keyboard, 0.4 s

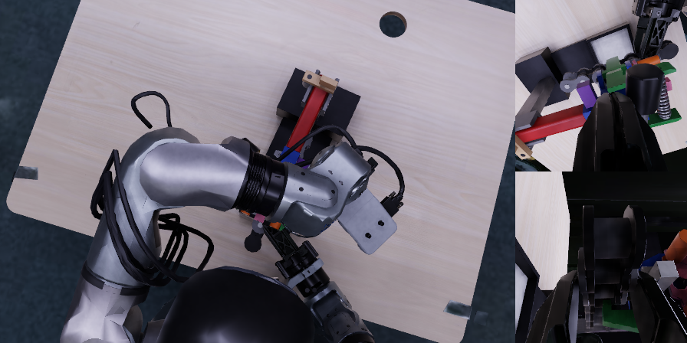R 14 986 93, -59 -2 81, 0 -100 -3, 31. L 81 815 109, -2 100 1, -73 -1 -68, 0. Camera 1082, 0 99 17, 100 0 0

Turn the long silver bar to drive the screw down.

R> x31 L> a32 f2 s23
